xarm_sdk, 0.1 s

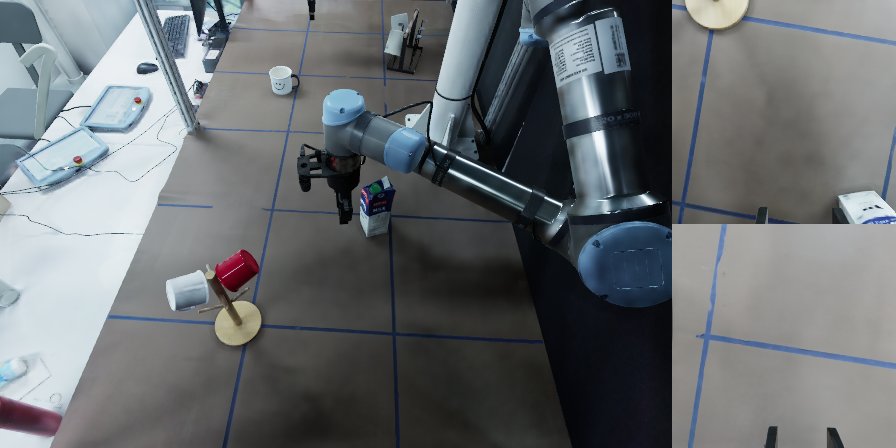R 547 -571 190, 1 5 -100, 14 -99 -5, 40. L 365 594 267, 0 2 -100, 17 -99 -2, 49. Camera 355 1146 991, 3 -58 -81, -100 -5 0
right.set_servo_cartesian([547.3, -571.0, 189.8, -177.4, -0.8, 8.2])
right.set_gripper_position(386)
left.set_servo_cartesian([364.8, 594.2, 266.8, -178.8, 0.1, 9.7])
left.set_gripper_position(474)

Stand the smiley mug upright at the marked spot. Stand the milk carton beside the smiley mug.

right.set_servo_cartesian([596.6, -466.1, 176.8, -176.0, -0.5, 8.4])
right.set_gripper_position(390)
left.set_servo_cartesian([315.7, 501.2, 273.6, -179.6, 0.0, 16.1])
left.set_gripper_position(472)
